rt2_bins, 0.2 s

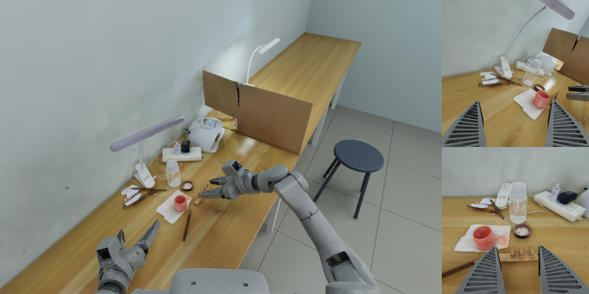R 568 50 77, 38 72 -59, 88 -47 -1, 70. L 361 263 108, 94 1 -34, 12 -94 31, 119. Camera -125 1 878, 76 0 -64, 2 -100 2

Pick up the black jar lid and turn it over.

0 145 152 123 113 137 129 108 128 128 128 128 128 128 3
